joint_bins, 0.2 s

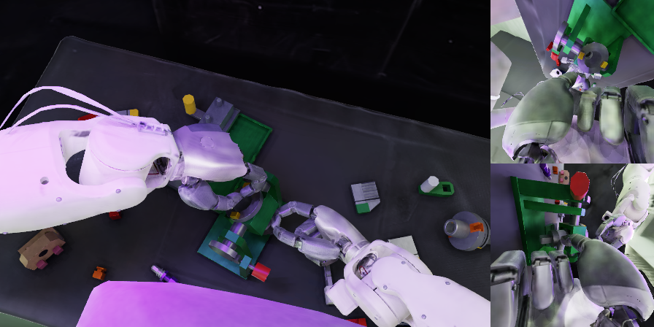R joints 70 -49 -16 98 -31 -11 4, 379 1 90, -16 97 -19, -76 0 65, 0, tips -35 -93 188, -35 -95 192, -21 -75 99, -2 -79 93, 15 -87 82. L joints 90 -58 -12 112 -95 12 -1, 389 54 177, -11 -34 -94, 87 -49 7, 0, tips -37 93 188, -38 98 190, -20 75 102, 0 77 95, 19 83 84. Camera 187 3 796, 38 9 -92, 24 -97 0

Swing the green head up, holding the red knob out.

127 129 128 127 128 128 129 0 128 128 128 128 128 128 128 128 128 128 128 128 128 128 128 128 128 128 128 128 128 128 0 128 128 128 128 128 128 128 128 128 128 128 128 128 128 128
